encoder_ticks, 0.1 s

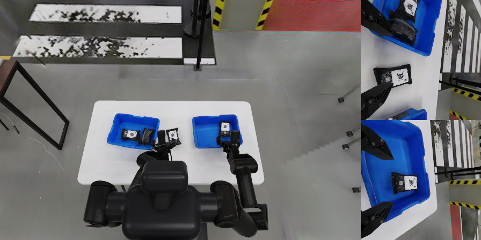R joints 10 -31 -8 -113 -44 46 -16, 488 -378 121, 77 -6 -63, -10 -100 -2, 95. L joints -3 1 -27 -110 35 48 54, 473 33 115, 73 7 -68, 12 -99 3, 104. Camera -122 -49 1411, 50 -2 -87, 0 -100 2
2159,1696,1959,763,1544,2569,1871,95,2016,2054,1738,791,2452,2594,2661,104

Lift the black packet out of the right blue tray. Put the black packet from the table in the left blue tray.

2064,1695,1991,830,1533,2636,1855,96,1917,2049,1690,913,2552,2553,2745,104
